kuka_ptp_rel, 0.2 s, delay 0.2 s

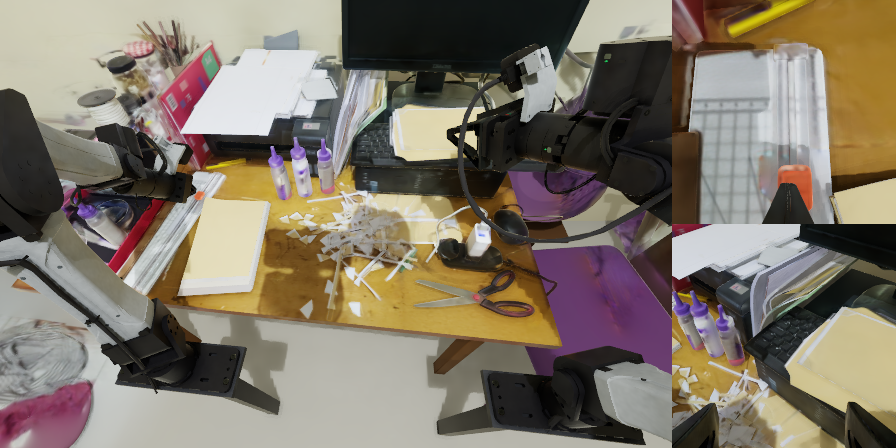R joints 17 60 51 -13 -22 -8, 320 -149 284, 71 60 -36, 64 -77 -1, 63. L joints 27 101 52 -9 21 29, 385 436 46, 61 -9 -79, -15 -99 0, 0. Camera -83 0 562, 59 10 -80, 10 -99 -5

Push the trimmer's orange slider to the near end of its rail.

R: GRIP(64.1)
L: PTP_REL {A1 0.10, A2 0.57, A3 0.06, A4 0.41, A5 0.07, A6 0.08}
L: GRIP(0.3)
